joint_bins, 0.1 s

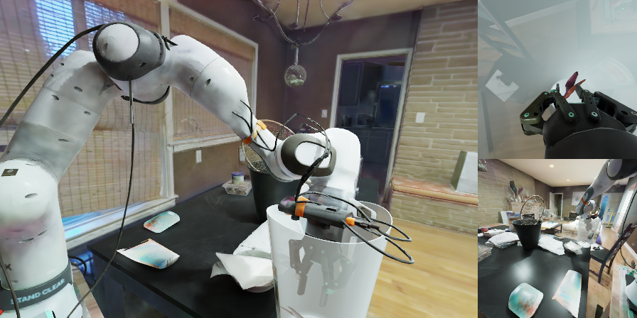R joints -10 30 -36 -104 -3 116 -40, 380 -442 166, -40 -8 -91, 1 100 -10, 45. Camera -18 -613 530, 70 68 -21, 70 -71 2

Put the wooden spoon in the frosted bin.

128 128 128 128 128 128 128 128
